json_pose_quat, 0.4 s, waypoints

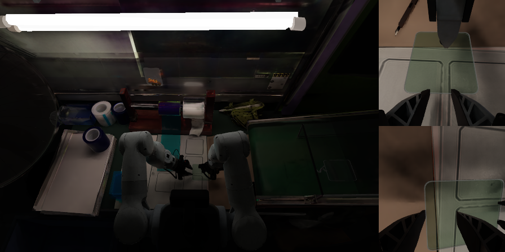R 346 -93 46, 0 16 -99, 1 99 16, 41. L 348 14 38, -1 -63 -78, -100 1 0, 29. Camera -100 -18 1278, 53 3 -85, 3 -100 -2
{"right": {"position": [0.346, -0.093, 0.046], "rotation": [0.000, 0.007, 0.997, 0.079], "gripper": 0.041}, "left": {"position": [0.348, 0.014, 0.038], "rotation": [0.238, 0.664, -0.669, 0.234], "gripper": 0.029}}

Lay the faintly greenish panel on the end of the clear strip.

{"right": {"position": [0.372, -0.055, 0.045], "rotation": [0.001, 0.019, 0.996, 0.086], "gripper": 0.040}, "left": {"position": [0.377, 0.039, 0.038], "rotation": [0.246, 0.653, -0.676, 0.238], "gripper": 0.030}}
